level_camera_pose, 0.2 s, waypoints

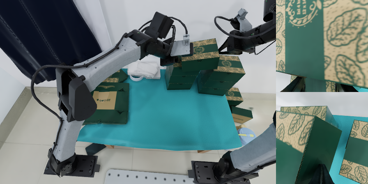R 323 343 419, -35 81 47, 94 32 15, 0. L 170 386 437, 75 58 32, -1 49 -87, 36. Camera 623, -2 83 55, 100 3 0
R581586355465581547594532515000 L542596359575558532499549413036

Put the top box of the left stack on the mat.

R584587345460580545592535519000 L548589346580551531500551414036
